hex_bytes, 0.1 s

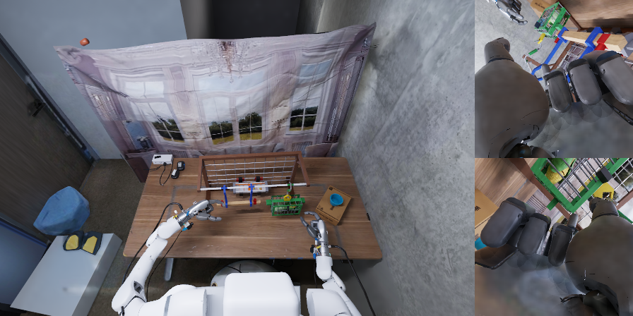R 330 1163 540, -67 25 70, -72 3 -70, 27, tips -50 -149 230, -48 -184 232, -17 -147 130, 6 -146 128, 25 -145 122. L -110 1080 521, 84 50 -20, 23 0 97, 62, tips -87 131 220, -87 205 220, -37 148 124, -17 150 124, 3 154 118. Camera 1346, -2 77 63, 100 3 0

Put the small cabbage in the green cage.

8068047DC800800800B0280080080080080080080080080080080080080080080080080080080080080050B800800800800800800800800800800800800800800800
